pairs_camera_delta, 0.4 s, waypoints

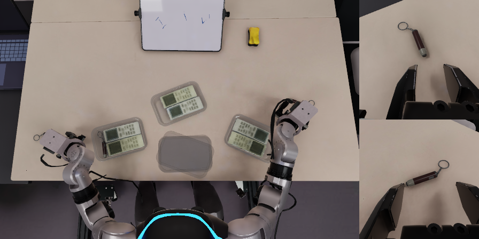R 386 -36 824, 57 -53 63, 75 64 -15, 65. L -379 63 816, -64 -26 73, 52 -84 16, 34. Camera 846, -2 -21 -98

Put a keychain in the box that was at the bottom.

R: position x=-9 y=-15 z=+3 rotation rx=+1.5 ry=+0.8 rz=-3.9 grip=+1 | L: position x=-21 y=-17 z=-9 rotation rx=-3.2 ry=+1.2 rz=-18.3
